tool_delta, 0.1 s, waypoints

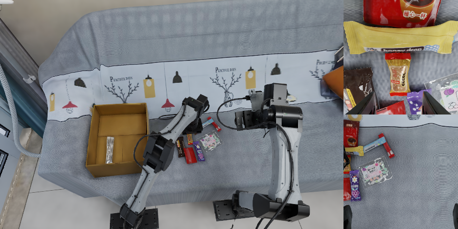R 280 682 394, -6 88 47, 99 1 12, 98. L 69 927 461, -1 100 -1, 99 1 12, 45. Camera 985, -2 85 53, 100 3 0

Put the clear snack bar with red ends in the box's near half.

R500500500 L499502508498501499501
